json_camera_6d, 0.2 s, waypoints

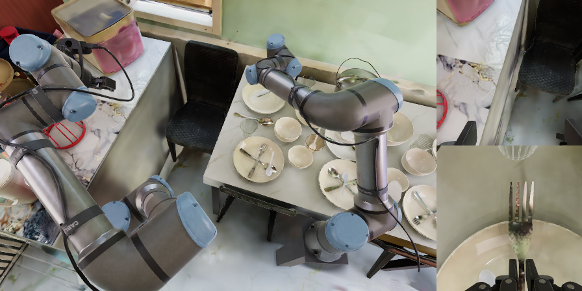R 299 -296 1299, 22 44 87, 24 84 -48, 12. L -395 -190 830, 1 0 100, 100 2 -1, 87. Camera 1049, 0 -49 -87
{"right": {"position": [0.299, -0.296, 1.299], "rotation": [0.945, -0.315, -0.085, 0.237, 0.842, -0.484], "gripper": 0.012}, "left": {"position": [-0.395, -0.190, 0.830], "rotation": [0.025, -1.000, 0.001, 1.000, 0.025, -0.013], "gripper": 0.087}}

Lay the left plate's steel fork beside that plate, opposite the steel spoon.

{"right": {"position": [0.305, -0.318, 1.265], "rotation": [0.960, -0.281, -0.019, 0.238, 0.845, -0.479], "gripper": 0.000}, "left": {"position": [-0.395, -0.190, 0.830], "rotation": [0.025, -1.000, 0.001, 1.000, 0.025, -0.013], "gripper": 0.087}}
